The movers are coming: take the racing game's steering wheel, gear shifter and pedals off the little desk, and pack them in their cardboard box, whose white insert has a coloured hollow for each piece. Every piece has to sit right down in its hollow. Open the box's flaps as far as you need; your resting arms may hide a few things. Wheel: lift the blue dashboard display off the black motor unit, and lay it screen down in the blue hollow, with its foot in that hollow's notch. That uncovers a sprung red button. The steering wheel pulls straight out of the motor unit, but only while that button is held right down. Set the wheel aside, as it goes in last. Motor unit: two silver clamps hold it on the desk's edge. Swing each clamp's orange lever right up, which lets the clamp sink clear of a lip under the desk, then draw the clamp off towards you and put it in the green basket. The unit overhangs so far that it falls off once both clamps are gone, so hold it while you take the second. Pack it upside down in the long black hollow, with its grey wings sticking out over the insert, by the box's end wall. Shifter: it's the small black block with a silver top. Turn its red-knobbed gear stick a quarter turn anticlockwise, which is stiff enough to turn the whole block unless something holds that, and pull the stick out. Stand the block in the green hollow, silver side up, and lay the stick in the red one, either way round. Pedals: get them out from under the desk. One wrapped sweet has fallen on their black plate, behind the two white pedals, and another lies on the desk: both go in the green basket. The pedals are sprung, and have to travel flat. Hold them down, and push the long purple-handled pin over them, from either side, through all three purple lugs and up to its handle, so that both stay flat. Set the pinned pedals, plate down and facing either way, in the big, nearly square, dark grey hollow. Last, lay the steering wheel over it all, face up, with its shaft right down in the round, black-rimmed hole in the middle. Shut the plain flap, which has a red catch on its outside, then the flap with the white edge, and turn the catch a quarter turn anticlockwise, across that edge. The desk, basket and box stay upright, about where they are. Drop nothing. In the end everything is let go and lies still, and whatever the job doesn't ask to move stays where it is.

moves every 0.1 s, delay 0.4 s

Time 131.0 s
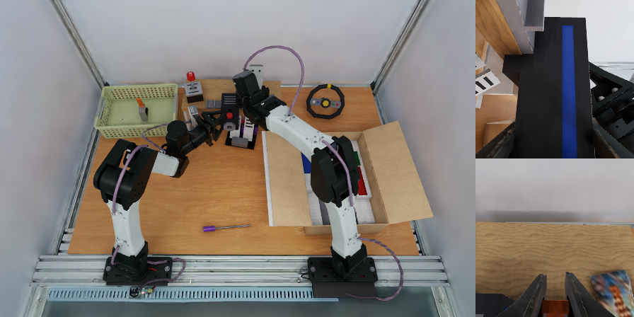C559 R513684433501552586600501498016 L492692411574500567500400501046

R499500468 L499501502
R498500468 L499501502
R498499469 L499501502
R495489471503502502490 L499501502
R492476473507503506490 L499501502
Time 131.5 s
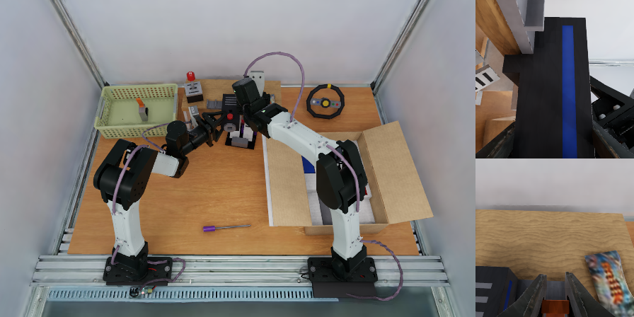C559 R514684424502552585600499498016 L493692410576500565500400501046

R489469473509504507490 L499501502
R488471472510505508490 L499501502
R487477471509505507490 L499501502
R488482471508506506490 L499501502
R489483471507506506490 L499501502
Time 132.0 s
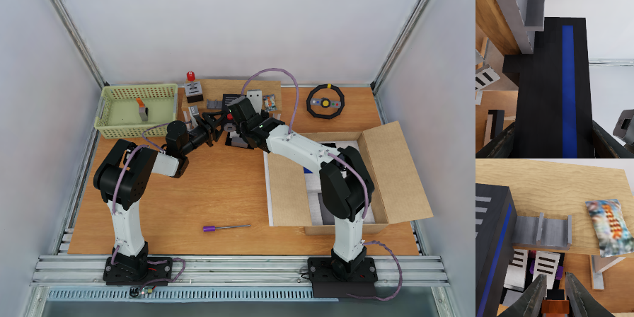C559 R513691411505558581600493499016 L493692410576500565500400501046

R490482471507506506490 L499501502
R491482471507506506490 L499501502
R492482472508507506490 L499501502
R494482482507506506490 L500501502
R497488487507506505490 L499501502
